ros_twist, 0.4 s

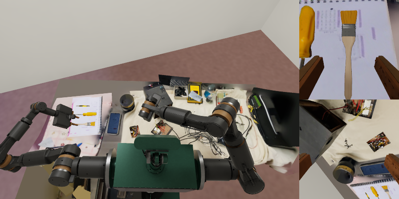R 333 11 290, 26 -3 -96, -86 45 -25, 72. L 350 530 81, 4 -58 -81, -100 -7 0, 48. Camera -130 32 1237, 50 -1 -87, 2 -100 2

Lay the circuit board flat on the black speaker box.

right_twist: {linear: {x: 0.000, y: 0.000, z: 0.000}, angular: {x: 0.00, y: 0.00, z: 0.00}}
right_gripper: {position: 0.071}
left_twist: {linear: {x: -0.002, y: -0.029, z: 0.050}, angular: {x: 0.00, y: 0.01, z: 0.00}}
left_gripper: {position: 0.048}
